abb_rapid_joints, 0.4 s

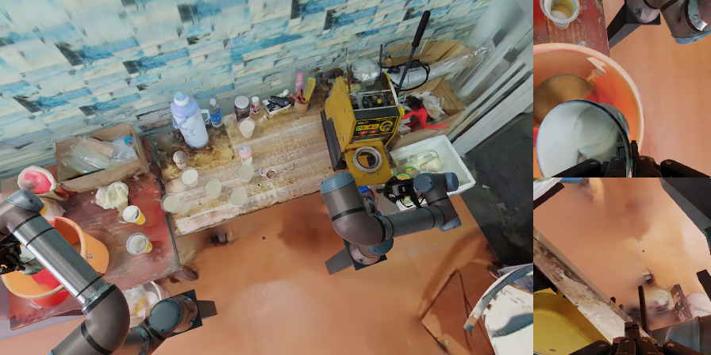R joints -4 -118 135 -71 -73 -157, 207 -570 169, 34 55 -76, -85 53 0, 0. L joints 117 -88 70 -57 -77 304, 284 815 448, -32 11 -94, -94 11 33, 7. Camera -83 74 1511, 36 -12 -93, -32 -95 0
T_ROB_R: MoveAbsJ [-3.6,-117.7,135.2,-71.3,-72.6,-157.0], vmax, fine, tool0;
T_ROB_R: g_MoveTo 0.1;
T_ROB_L: MoveAbsJ [117.2,-88.2,69.7,-57.2,-76.6,303.6], vmax, fine, tool0;
T_ROB_L: g_MoveTo 7.1;

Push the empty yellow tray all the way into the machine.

T_ROB_R: MoveAbsJ [-0.9,-116.6,134.8,-73.0,-70.7,-154.2], vmax, fine, tool0;
T_ROB_L: MoveAbsJ [117.5,-88.8,73.6,-60.7,-76.4,304.1], vmax, fine, tool0;
T_ROB_L: g_MoveTo 0.3;
